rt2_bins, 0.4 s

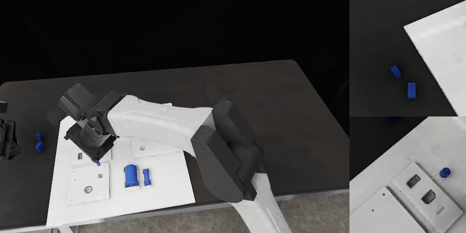R 328 149 96, 35 42 -83, 76 -65 -1, 10. L 393 379 85, 64 -30 -70, -42 -91 0, 35. Camera -117 0 707, 68 -9 -73, -14 -99 -1

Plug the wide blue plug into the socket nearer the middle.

0 128 129 119 127 128 129 255 128 128 128 128 128 128 133
